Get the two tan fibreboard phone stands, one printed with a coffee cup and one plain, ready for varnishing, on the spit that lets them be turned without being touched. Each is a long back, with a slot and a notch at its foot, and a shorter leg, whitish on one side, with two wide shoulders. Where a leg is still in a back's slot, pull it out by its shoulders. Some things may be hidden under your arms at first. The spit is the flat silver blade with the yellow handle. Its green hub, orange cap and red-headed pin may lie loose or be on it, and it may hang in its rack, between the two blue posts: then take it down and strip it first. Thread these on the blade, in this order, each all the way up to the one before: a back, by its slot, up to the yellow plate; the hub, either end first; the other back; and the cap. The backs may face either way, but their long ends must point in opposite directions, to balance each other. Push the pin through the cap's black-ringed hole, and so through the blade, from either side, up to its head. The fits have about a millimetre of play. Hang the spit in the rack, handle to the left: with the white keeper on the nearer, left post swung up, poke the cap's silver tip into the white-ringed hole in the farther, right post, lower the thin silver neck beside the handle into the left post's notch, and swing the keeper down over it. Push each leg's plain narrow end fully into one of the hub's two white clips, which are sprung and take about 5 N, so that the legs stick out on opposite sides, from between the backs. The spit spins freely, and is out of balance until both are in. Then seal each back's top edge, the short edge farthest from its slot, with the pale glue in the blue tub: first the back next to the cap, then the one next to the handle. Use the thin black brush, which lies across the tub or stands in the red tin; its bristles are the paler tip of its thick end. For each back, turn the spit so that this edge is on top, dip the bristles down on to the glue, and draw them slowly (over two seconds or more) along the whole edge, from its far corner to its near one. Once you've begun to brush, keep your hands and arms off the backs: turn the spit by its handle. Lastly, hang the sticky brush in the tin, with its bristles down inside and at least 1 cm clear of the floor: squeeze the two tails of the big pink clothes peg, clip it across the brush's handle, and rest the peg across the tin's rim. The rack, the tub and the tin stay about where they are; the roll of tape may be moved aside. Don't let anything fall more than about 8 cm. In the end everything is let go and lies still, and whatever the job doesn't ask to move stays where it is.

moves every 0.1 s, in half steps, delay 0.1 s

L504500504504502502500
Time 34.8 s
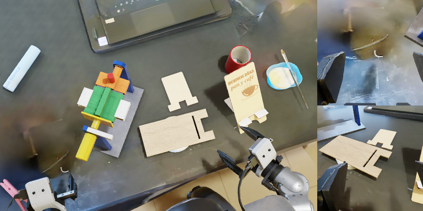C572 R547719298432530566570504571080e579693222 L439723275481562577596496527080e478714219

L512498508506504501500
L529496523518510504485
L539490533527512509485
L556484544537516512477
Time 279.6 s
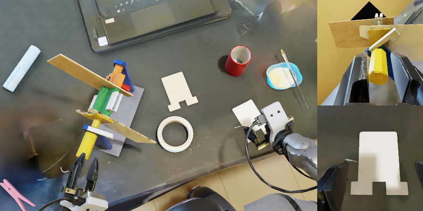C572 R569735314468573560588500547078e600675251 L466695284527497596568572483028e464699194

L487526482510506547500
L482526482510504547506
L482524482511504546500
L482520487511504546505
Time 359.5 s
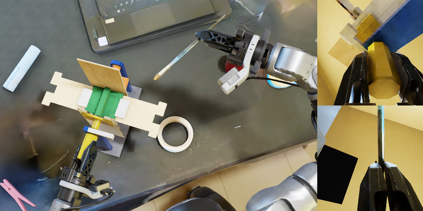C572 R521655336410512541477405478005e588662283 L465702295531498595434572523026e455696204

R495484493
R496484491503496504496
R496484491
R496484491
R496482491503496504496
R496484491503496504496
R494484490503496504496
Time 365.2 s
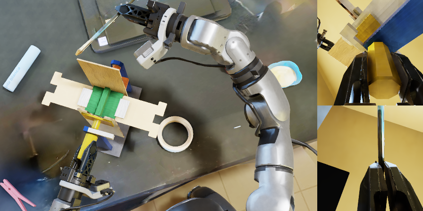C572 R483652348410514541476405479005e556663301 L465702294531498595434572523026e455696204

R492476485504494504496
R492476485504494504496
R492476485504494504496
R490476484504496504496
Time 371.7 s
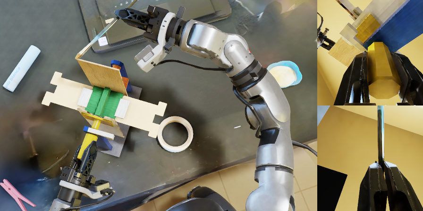C572 R482653347409510539479405476005e556665300 L465702294531498595434572523026e455696204

R500506500
R499506502
R499506502
R499508502
R498506499
R498506499
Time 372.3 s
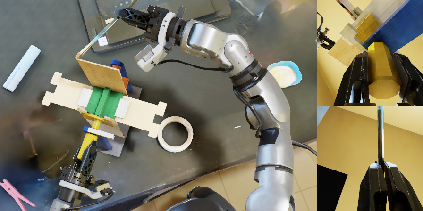C572 R482653347409510539479405476005e556665300 L465702294531498595434572523026e455696204

R498506499
R500506500
R500506500
R500506500
R500506500
R500506500
R500506500
R499506502
R499508502
R499510502
R499510502
R500510500
R500508500
R500508500
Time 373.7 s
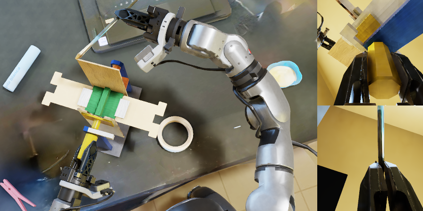C572 R482654347409510539479405476005e556666300 L465702294531498595434572523026e455696204

R500506500
R500506500
R500506500
R500506500
R500506500
R499506502
R499506502
R499506502
R500504500
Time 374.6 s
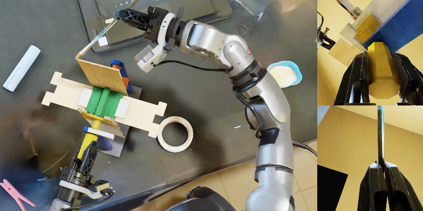C572 R482654347409510540479405476005e557666300 L465702294531498595434572523026e455696204

R500504500
hold
R500504500
R500506500
R498504499
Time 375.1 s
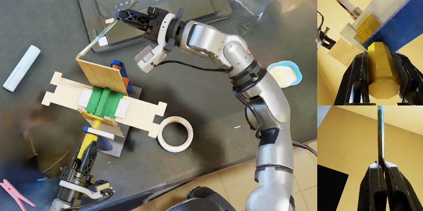C572 R482655347409511540478405477005e557666300 L465702294531498595434572523026e455696204

hold
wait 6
R500490500
R500484500
R500476500
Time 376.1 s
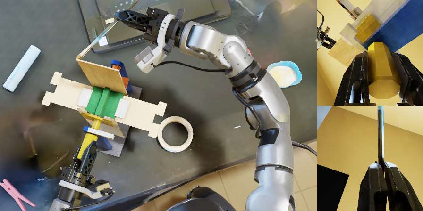C572 R482655347409511540478405476005e556666300 L465702294531498595434572523026e455696204

R501476498
R504482496
R507490490
R506490492
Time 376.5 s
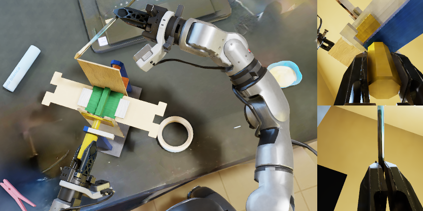C572 R482652346409511539478406476005e556664300 L465702294531498595434572523026e455696204

R504494497
R504496502
R504496502
R504498502
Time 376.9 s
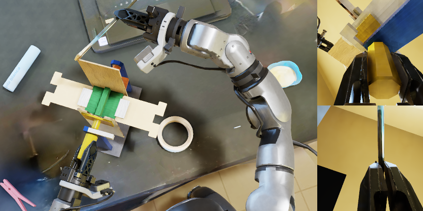C572 R482652345409511539478406476005e557665300 L465702294531498595434572523026e455696204

R504498502
R504498502
R504498502
R504498504
R504498504
R504498504
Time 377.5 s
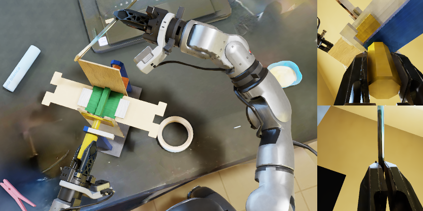C572 R482652345409511539478405476005e557665300 L465702294531498595434572523026e455696204

R504496502
R504496502
R504496502
R504498502
R504498502
R504496502
R504498502
R504498502
R504496502
R504498502
R504498504
R504498502
R504498504
R504496502
R504496502
R504496502
R504496502
R504502504
R504506506
R504508506
R504510504
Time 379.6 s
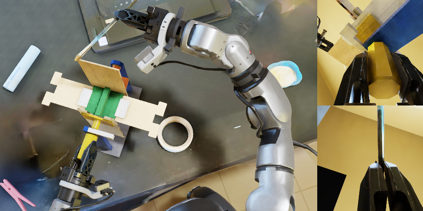C572 R482652345409510539479405476005e557665300 L465702294531498595434572523026e455696204

R503512504
R504510502
R503504504
R503504504
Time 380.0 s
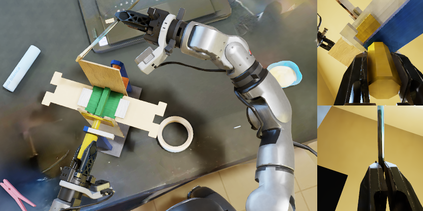C572 R482654345408510539479405476005e557666300 L465702294531498595434572523026e455696204

R503502504
R503502504
R503502504
R503502504
R503502504
R503502504
R503502504
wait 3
R502504501
R502506501
R500506500
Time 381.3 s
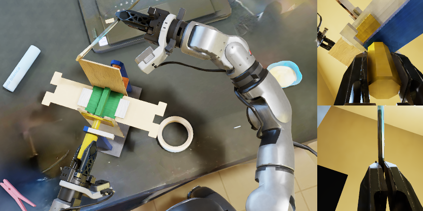C572 R483654346409510539479405476005e557666300 L465702294531498595434572523026e455696204

R500504500
R502504501
R502504501
R502504501
R502504501
R502504501
R502504501
R502504501
R502504501
hold
R502504501
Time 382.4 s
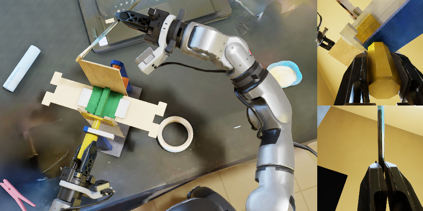C572 R483654346408510539480405476005e557666300 L465702294531498595434572523026e455696204

R502504501
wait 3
R502502505
R503502508
R504502511
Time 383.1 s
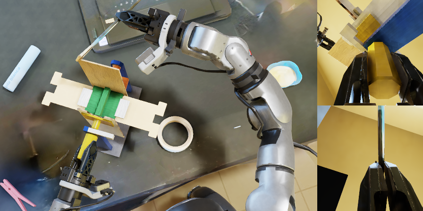C572 R483654347409510540479405477005e557666300 L465702294531498595434572523026e455696204

R501502507
R500502504
hold
hold
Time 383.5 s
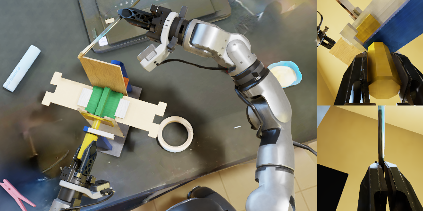C572 R484654347409510539480405477005e557666300 L465702294531498595434572523026e455696204

hold
hold
R500500500
R503500499
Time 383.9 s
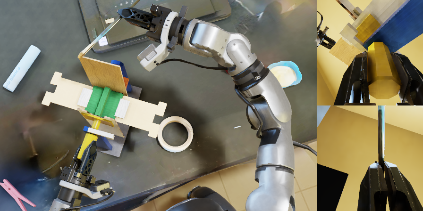C572 R484654347409510539479405476005e557665300 L465702294531498595434572523026e455696204

R508500497
R513500496
R518502496
R518502496
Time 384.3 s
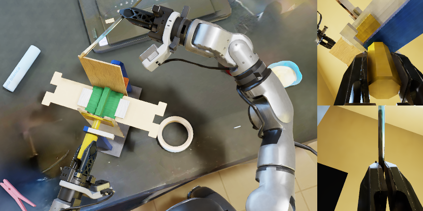C572 R485654347409510540479405475005e559666300 L465702294531498595434572523026e455696204

R517500493
R517500493
R517500493
R517502493
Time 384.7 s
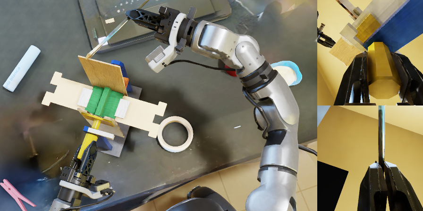C572 R488654346409510540479405475005e562666299 L465702294531498595434572523026e455696204

R517500493
R517500493
R516502495
R517500493
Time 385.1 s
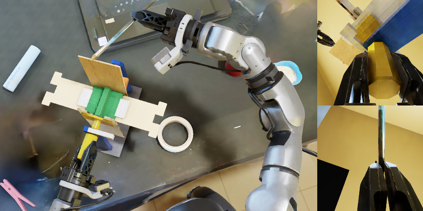C572 R491654346409510540479405476005e564666299 L465702294531498595434572523026e455696204

R517500493
R517500493
R515502492
R517502493
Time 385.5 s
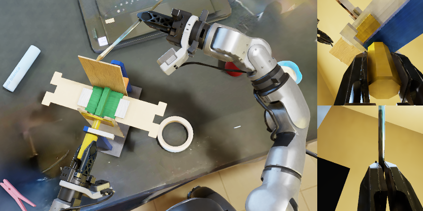C572 R493654345409510540479405476005e566667298 L465702294531498595434572523026e455696204

R517502493
R517502493
R516502490
R518502491
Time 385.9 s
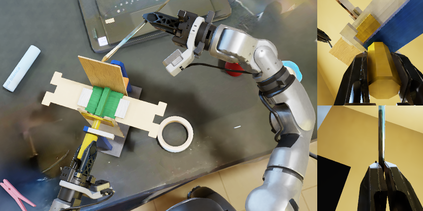C572 R496655345409512540478405476005e569667297 L465702294531498595434572523026e455696204

R516486490
R517482493
R515484492
R517486493500500504496
